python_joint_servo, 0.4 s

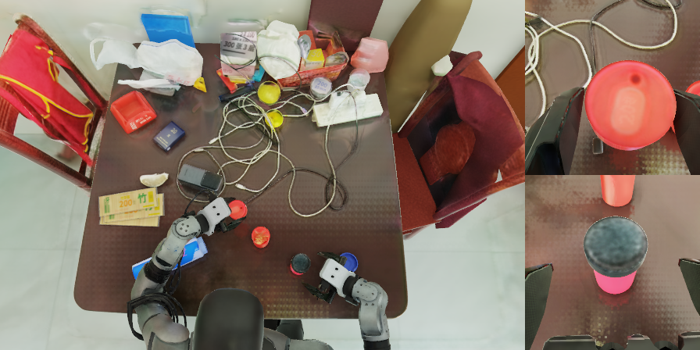R joints 10 -51 -24 -33 28 28 66, 199 -169 98, 38 72 -58, 88 -47 -1, 82. L joints -47 40 -12 -20 -30 60 -35, 339 41 127, 50 -73 -47, -84 -53 -7, 53. Camera 76 -40 1108, 35 2 -94, 6 -100 0
right.servo_j([0.179, -0.896, -0.424, -0.579, 0.488, 0.497, 1.158])
right.gripper.move(0.082)
left.servo_j([-0.817, 0.704, -0.207, -0.347, -0.523, 1.046, -0.604])
left.gripper.move(0.053)

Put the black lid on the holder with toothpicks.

right.servo_j([0.161, -0.896, -0.397, -0.585, 0.486, 0.501, 1.134])
left.gripper.move(0.013)
